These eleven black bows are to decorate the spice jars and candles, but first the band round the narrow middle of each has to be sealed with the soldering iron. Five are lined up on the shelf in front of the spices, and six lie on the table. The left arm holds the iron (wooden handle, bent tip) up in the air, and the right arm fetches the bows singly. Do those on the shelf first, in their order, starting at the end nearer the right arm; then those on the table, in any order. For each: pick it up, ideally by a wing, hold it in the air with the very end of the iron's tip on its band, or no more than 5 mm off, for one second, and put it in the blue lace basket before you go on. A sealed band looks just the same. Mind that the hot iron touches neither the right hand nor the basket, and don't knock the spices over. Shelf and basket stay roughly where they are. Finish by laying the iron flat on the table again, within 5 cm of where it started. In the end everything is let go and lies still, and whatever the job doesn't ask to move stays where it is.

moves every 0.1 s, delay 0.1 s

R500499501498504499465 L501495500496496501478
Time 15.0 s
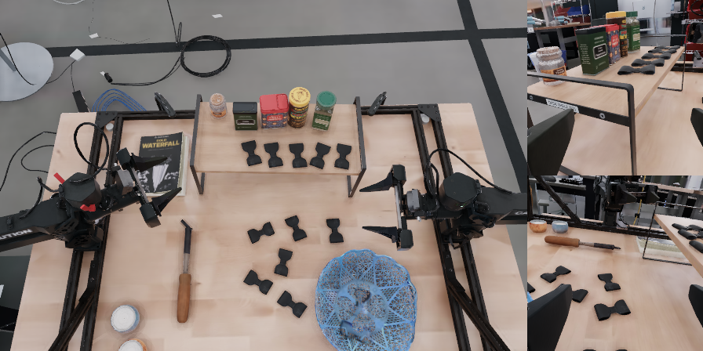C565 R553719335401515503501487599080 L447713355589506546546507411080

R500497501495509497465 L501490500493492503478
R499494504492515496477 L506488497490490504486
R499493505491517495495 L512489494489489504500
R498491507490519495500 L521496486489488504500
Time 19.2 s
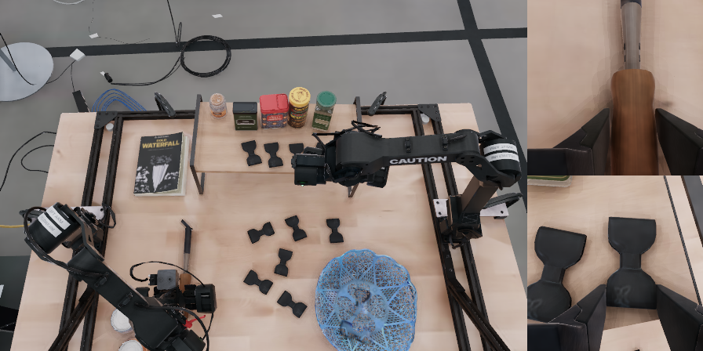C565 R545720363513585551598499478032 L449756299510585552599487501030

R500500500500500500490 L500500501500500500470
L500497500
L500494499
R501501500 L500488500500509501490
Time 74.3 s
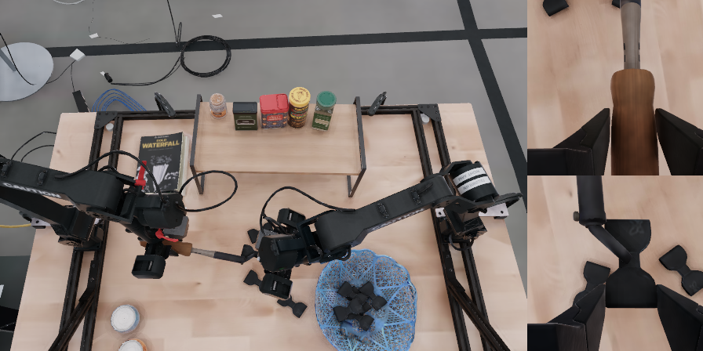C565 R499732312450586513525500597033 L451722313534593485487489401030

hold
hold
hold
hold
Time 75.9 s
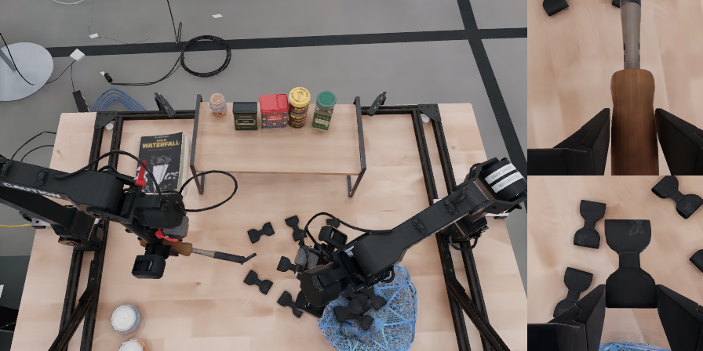C565 R523734302456587520541500591033 L451722313534593485487489401030

R566502478498516497490
R567504481498516497490
R562516485498516497490
R557525489498515497490
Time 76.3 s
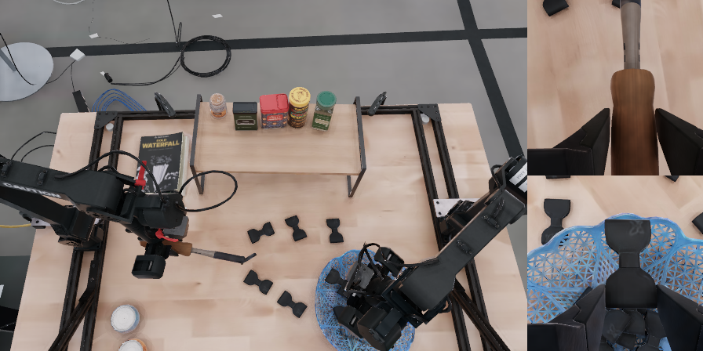C565 R549735294464589527560500580033 L451722313534593485487489401030

R538534496499515497490
R522537499499514497490
R508530501499510498490
R502520501499506499490
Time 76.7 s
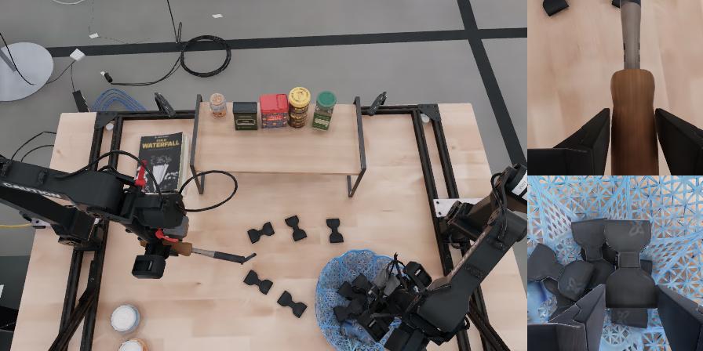C565 R563747292473590533575499566033 L451722313534593485487489401030

R500511501499503499516
R501505501500501499516
R501502500500500499513
hold
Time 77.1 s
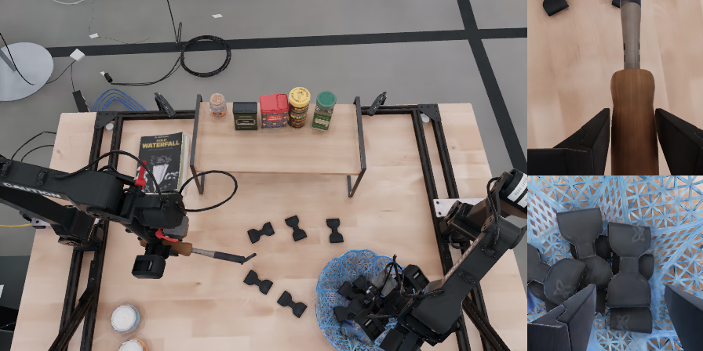C565 R563751292475591533577499564047 L451722313534593485487489401030

hold
hold
hold
R499489501501501501500
R498479502501503501500
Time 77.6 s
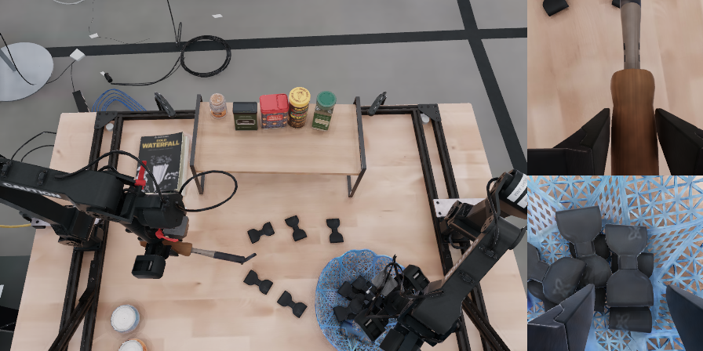C565 R563750292475591533577499564048 L451722313534593485487489401030

R484468514502507502500
R471463526503509502500
R456469537504511503500
R450478542505510502500
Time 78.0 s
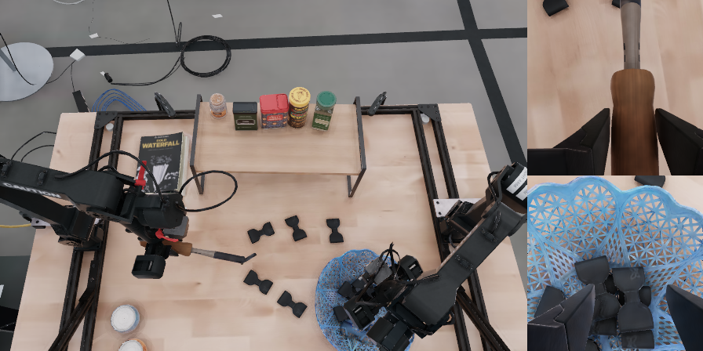C565 R555738299476589538583498555048 L451722313534593485487489401030

R445493545504511503500
R445503545504510503500
R452519542503508502500
R459528538503506501500
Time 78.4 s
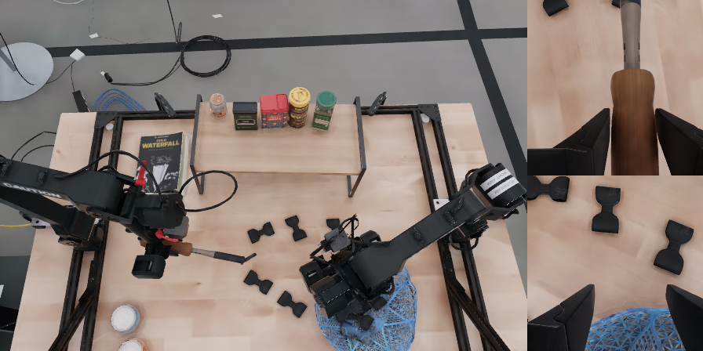C565 R534737316479586546590499543048 L451722313534593485487489401030

R474527526502503500500
R483520518
R492510508
R498504503
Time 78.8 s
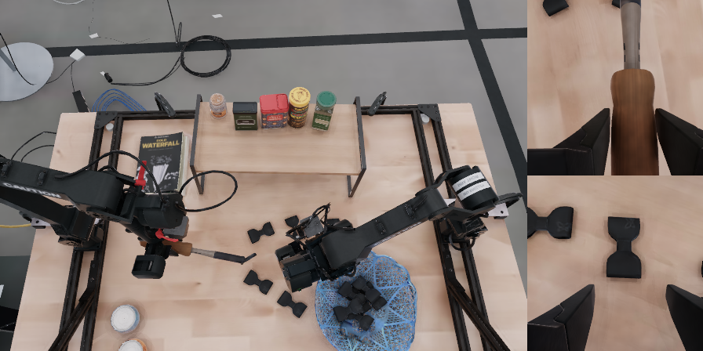C565 R523746325480585548592499539048 L451722313534593485487489401030

hold
hold
hold
hold
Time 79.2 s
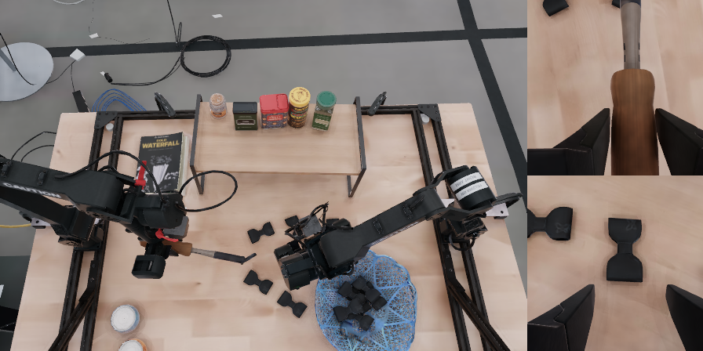C565 R523747326481585549592498540048 L451722313534593485487489401030

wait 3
R497507505
R493514510500501501500
R494521512500502500500
R494523510500502500500
R497518507
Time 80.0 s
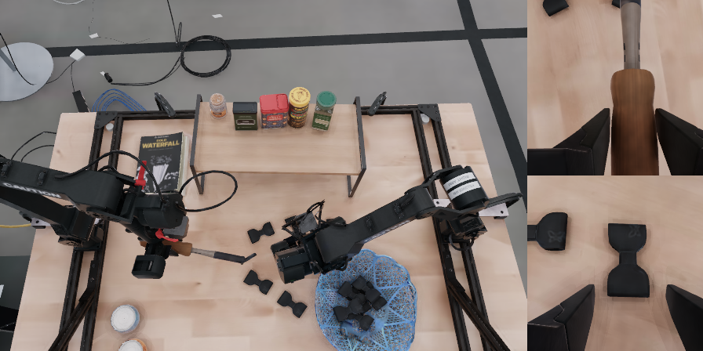C565 R521753329481585549593499538048 L451722313534593485487489401030

R498514504
R499507501500500500473
R500502500500500499473
R501500500500500499483
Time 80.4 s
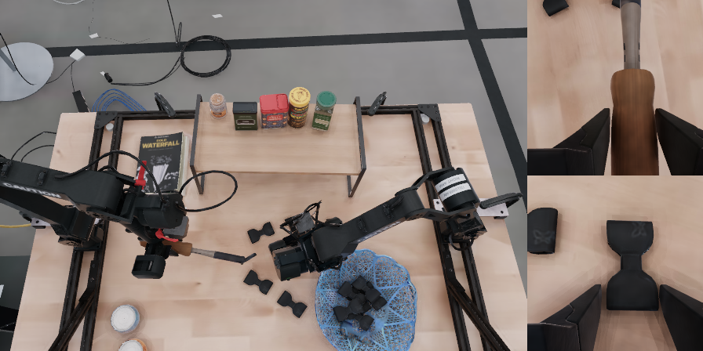C565 R521757331481585549593499537036 L451722313534593485487489401030

R500500500500499500489
R500500500500500500489
R500501500500500500489
hold
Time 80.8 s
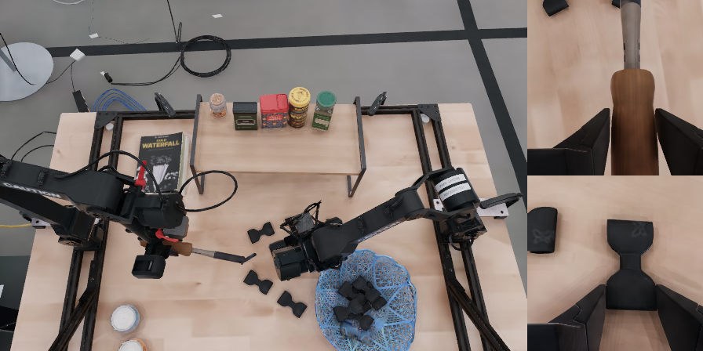C565 R521757331482585549593499537033 L451722313534593485487489401030

hold
hold
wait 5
R501493499500498500490
R501486497500497500490
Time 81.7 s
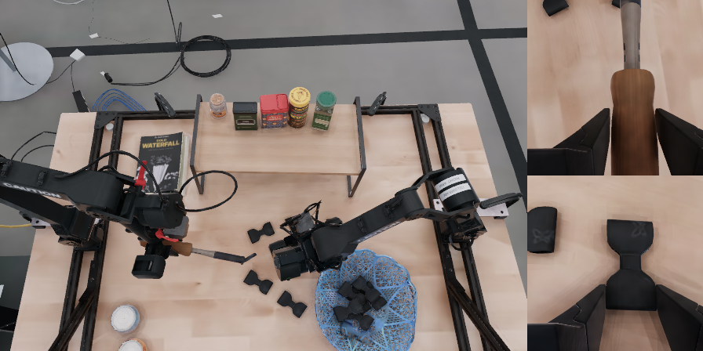C565 R521757331481585549593499537033 L451722313534593485487489401030

R495477491500488500490
R489470486500480500490
R478468479501473500490
R470470474501472501490
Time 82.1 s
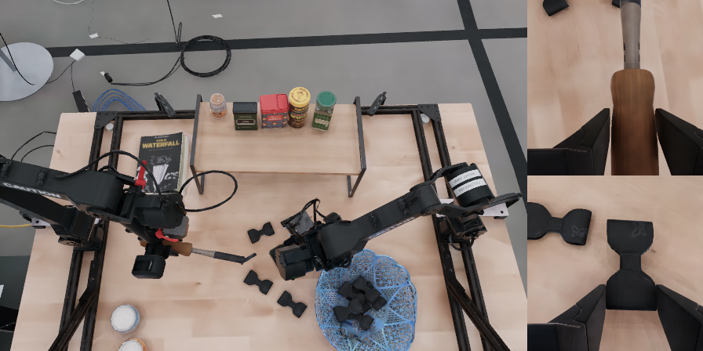C565 R518748327473586544584499555033 L451722313534593485487489401030

R468474474500471501490
R470477476500470500490
R474479481501471501490
R478481483501471501490
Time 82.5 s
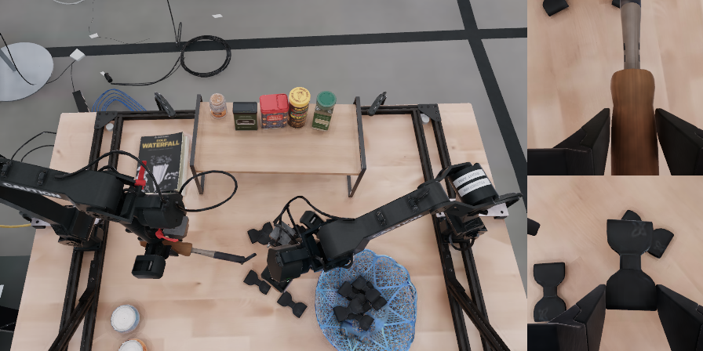C565 R506739317457586529555500584033 L451722313534593485487489401030

R484484487501476500490
R487484489500480500490
R492488493500489501490
R494492495500496501490
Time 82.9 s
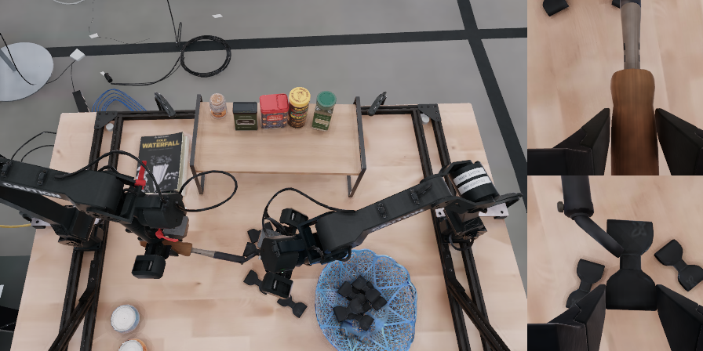C565 R500733312451586514526500596033 L451722313534593485487489401030

R497495498
R499498500
hold
hold
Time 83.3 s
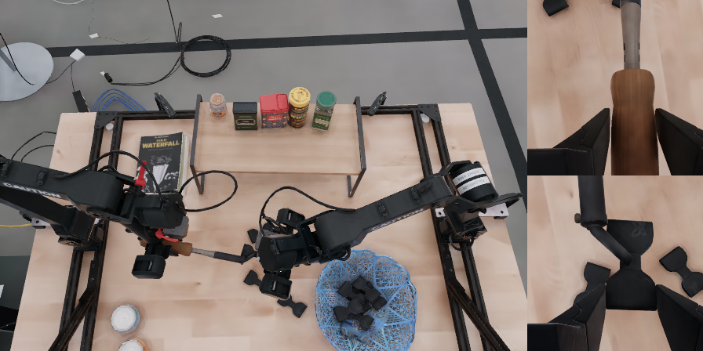C565 R499732312450586513525500597033 L451722313534593485487489401030

hold
hold
hold
hold
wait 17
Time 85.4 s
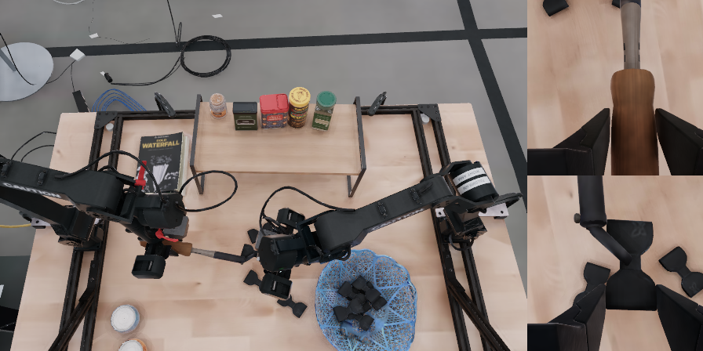C565 R499732312450586513525500597033 L451722313534593485487489401030

hold
hold
hold
hold
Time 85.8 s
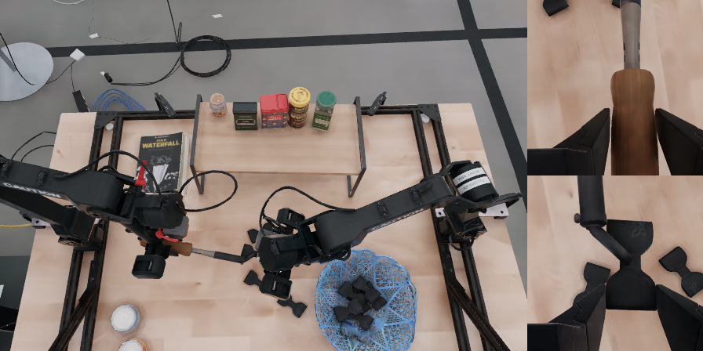C565 R499732312450586513525500597033 L451722313534593485487489401030

hold
hold
R505504502
R510510506
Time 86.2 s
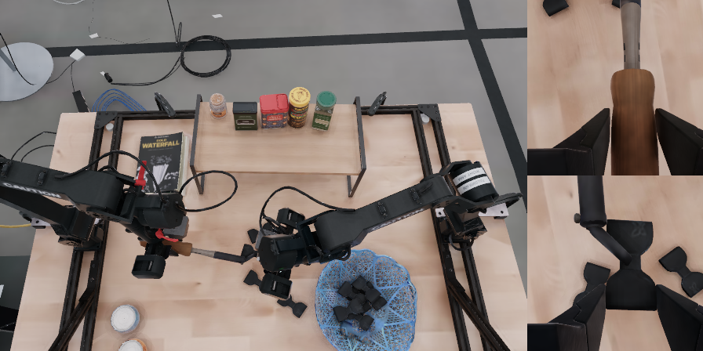C565 R499732312450586513525500597033 L451722313534593485487489401030

R521512493
R529510480
R539503464499503498490
R544498458498507497490
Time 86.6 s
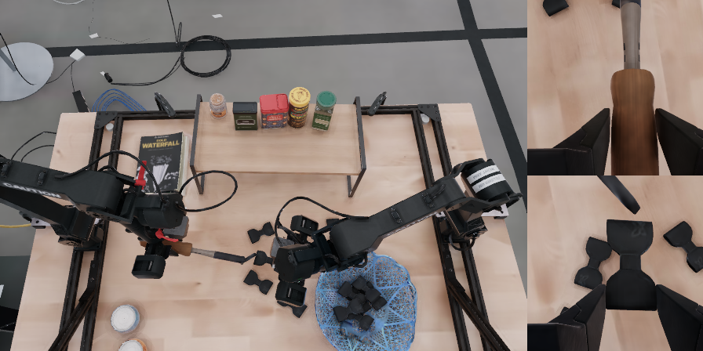C565 R508735307450586513525500597033 L451722313534593485487489401030

R549495456498511497490
R551495459498513496490
R554499463498514496490
R556502465497515496490
